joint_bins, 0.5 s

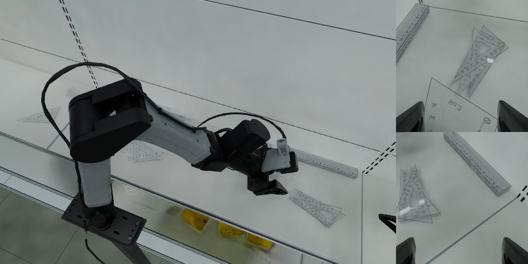R joints -40 91 51 -61 -53 -101, 253 -347 102, 42 69 -59, 84 -54 -3, 74. L joints -52 104 51 16 20 12, 243 -89 80, 20 -80 -56, -96 -26 3, 61. Camera -122 -1 725, 54 21 -82, 37 -93 0

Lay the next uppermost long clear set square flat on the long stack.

127 128 129 130 128 132 192 106 158 167 124 116 120 150
